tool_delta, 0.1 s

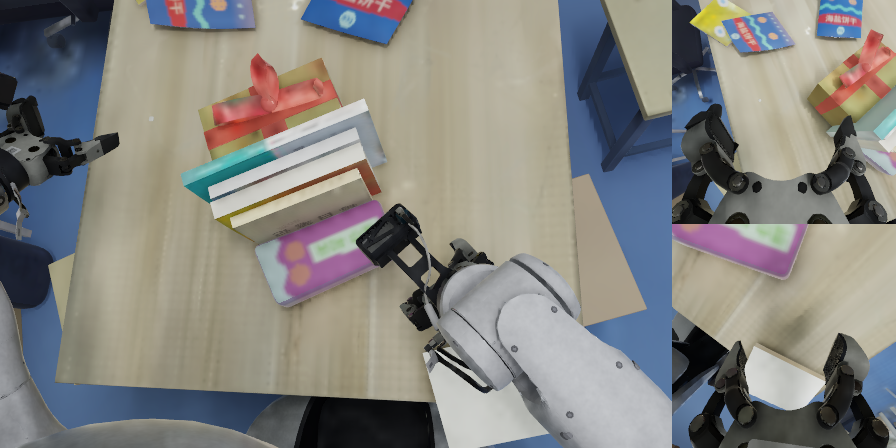R -26 723 101, -29 92 27, 75 4 66, 98. L -485 605 316, 32 58 75, 93 -2 -37, 121. Camera 842, -21 95 24, 98 21 0

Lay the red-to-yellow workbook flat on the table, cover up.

R527491497505503490499
